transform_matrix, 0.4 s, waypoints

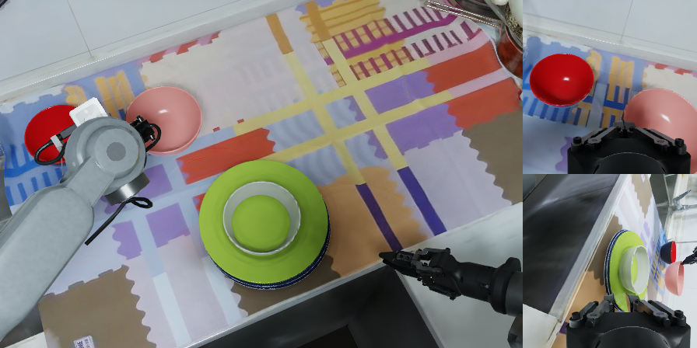R 308 -276 109, 65 54 -53, 41 34 85, 20. L 670 31 125, 59 -8 -80, 14 -97 20, 2. Camera 132 12 1004, 39 -16 -90, -39 -92 0
right matrix: -0.638 0.412 0.651 0.308 0.770 0.341 0.539 -0.276 0.000 0.845 -0.535 0.109; gripper: 0.020
left matrix: 0.797 0.137 0.589 0.670 0.229 -0.970 -0.084 0.031 0.559 0.202 -0.804 0.125; gripper: 0.002

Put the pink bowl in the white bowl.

right matrix: -0.638 0.412 0.651 0.309 0.770 0.341 0.539 -0.276 0.000 0.845 -0.535 0.109
left matrix: 0.840 -0.095 0.534 0.533 0.028 -0.976 -0.217 -0.042 0.542 0.197 -0.817 0.128; gripper: 0.000
